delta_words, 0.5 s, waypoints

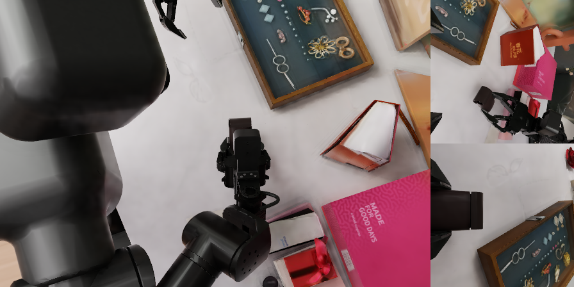R 55 1121 216, -4 70 71, 100 1 5, 49. L -25 988 432, 56 58 -59, -73 1 -68, 89. Camera 1190, 0 98 19, 100 0 0

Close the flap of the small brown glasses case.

R left 3 down 27 away 5 tipnear 6 cw 2 close 44 L left 4 down 1 near 3 tipaway 0 open 1
